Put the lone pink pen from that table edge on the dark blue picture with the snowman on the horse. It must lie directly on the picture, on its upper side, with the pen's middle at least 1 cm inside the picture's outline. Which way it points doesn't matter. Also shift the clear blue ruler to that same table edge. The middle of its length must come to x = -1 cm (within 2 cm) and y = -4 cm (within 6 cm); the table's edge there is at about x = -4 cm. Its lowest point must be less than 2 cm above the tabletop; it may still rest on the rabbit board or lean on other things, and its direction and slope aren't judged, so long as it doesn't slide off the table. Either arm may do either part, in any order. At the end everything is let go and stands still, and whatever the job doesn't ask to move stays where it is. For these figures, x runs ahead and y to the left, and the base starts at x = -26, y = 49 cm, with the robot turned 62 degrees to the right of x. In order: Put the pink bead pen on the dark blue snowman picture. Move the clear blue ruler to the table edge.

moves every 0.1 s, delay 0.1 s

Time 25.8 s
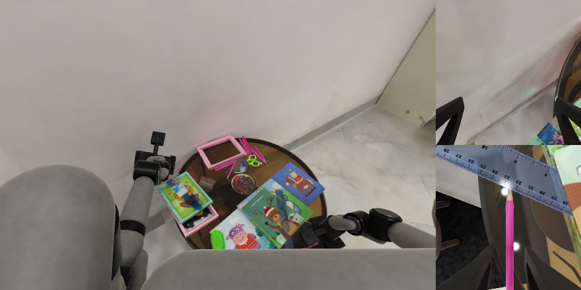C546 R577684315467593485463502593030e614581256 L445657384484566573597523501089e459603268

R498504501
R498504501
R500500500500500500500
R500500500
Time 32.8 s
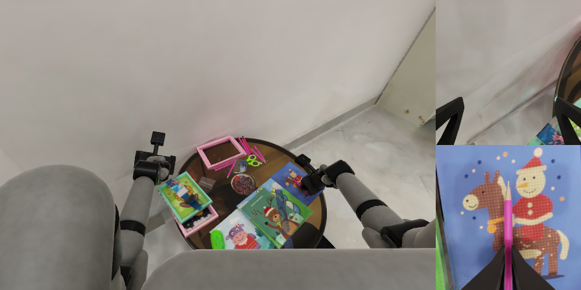C546 R588684373479593530583501555006e585592283 L445657384484566573597523501089e459603268

R499502500499500501516
R499502499499500501514
R498502499
R497502499
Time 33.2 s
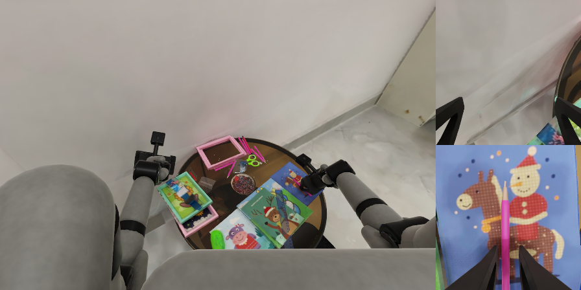C546 R588685373479593530583501555021e585592284 L445657384484566573597523501089e459603268

R498502499
R498502499
R498485499
R498467499
R493463484500504499533
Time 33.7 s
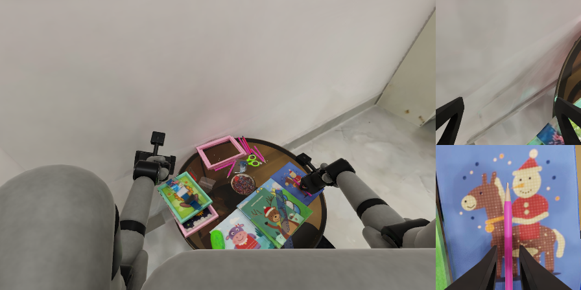C546 R587681373478593530584502555021e586593281 L445657384484566573597523501089e459603268

R491472463499509499533
R481495441498513499520
R478512431496515499500
R477515431496515500500
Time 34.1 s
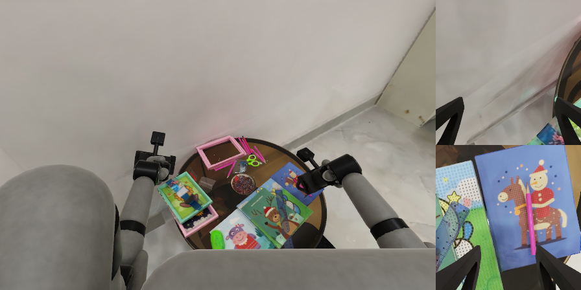C546 R581669361484593534590500544053e591599265 L445657384484566573597523501089e459603268

R476511436497515501500
R472506440498516501500
R472506438498517500500
R473507436498516500500
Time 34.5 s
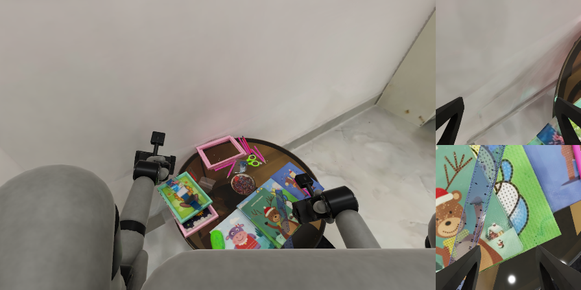C546 R572672337491594534597500524053e580607242 L445657384484566573597523501089e459603268

R474508436497516500500
R478506447498513500500
R479504456498511501500
R489502472499508500500
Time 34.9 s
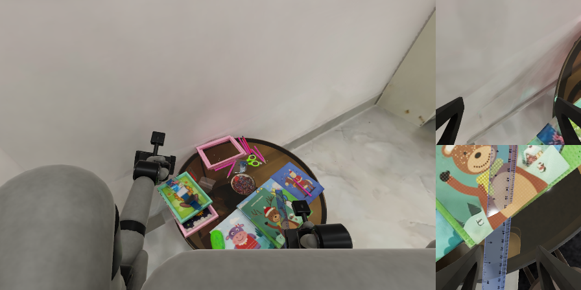C546 R564674314498595532600500505053e563609223 L445657384484566573597523501089e459603268

R492500484500505500500
R496499494e499498493
R498498500e503500497
R499498501
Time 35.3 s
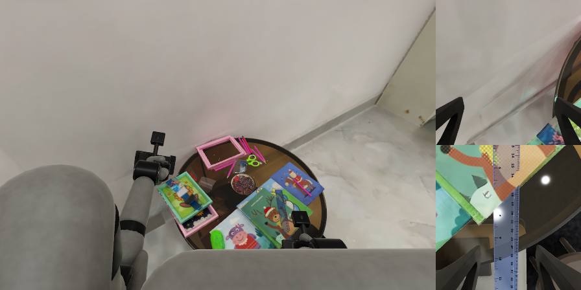C546 R561674308500595532600501498053e558607217 L445657384484566573597523501089e459603268

hold
hold
R501499502
hold
hold
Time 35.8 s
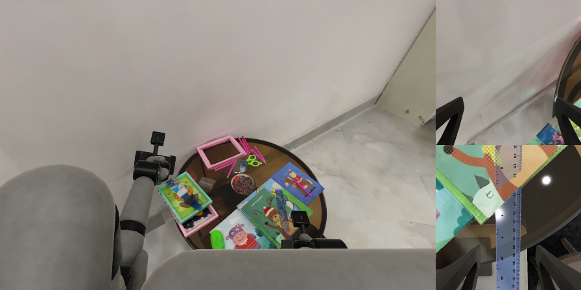C546 R561674308500595532600501498053e558607217 L445657384484566573597523501089e459603268

hold
R499509500
R499517500
R499521498
R499521497
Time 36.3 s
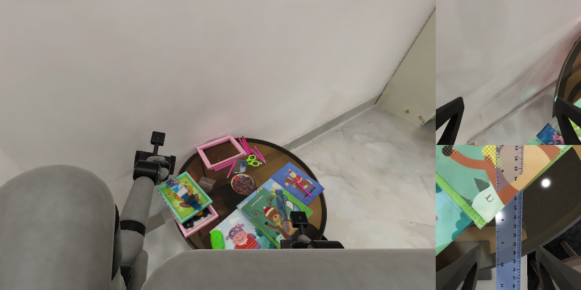C546 R561677308500594533600500499053e558607217 L445657384484566573597523501089e459603268

R500514500500501501493
R501509500500501501493
R500505501500501501465
R499504500500500501469
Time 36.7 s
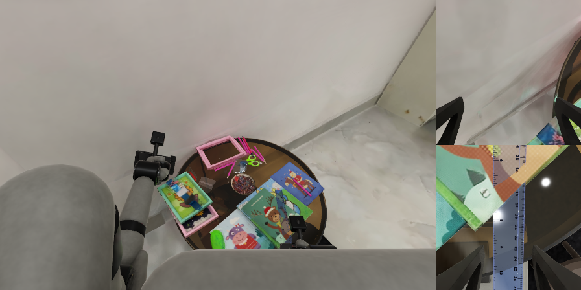C546 R561681308501594533600500498039e558607217 L445657384484566573597523501089e459603268

R499503500500500501482
R500503500500500501489
R499503499500500501489
R499503499499500501489
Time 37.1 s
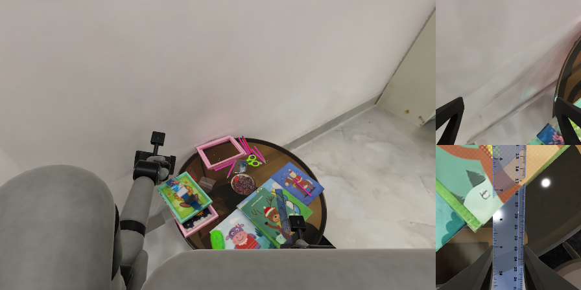C546 R561681308501594534600500498027e558607217 L445657384484566573597523501089e459603268

R499488499
R499472499
R499477501
R498492500
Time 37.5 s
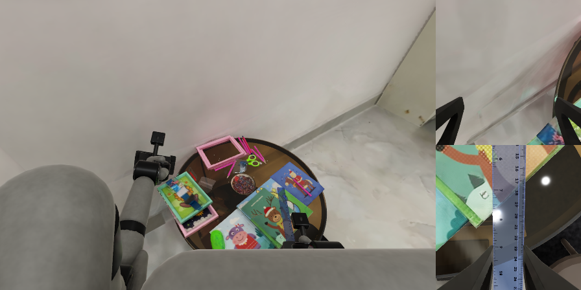C546 R562675309501594534600500497027e558607217 L445657384484566573597523501089e459603268

R497502496
R497503496
R497502497
R497502497
R498502497
R499502498
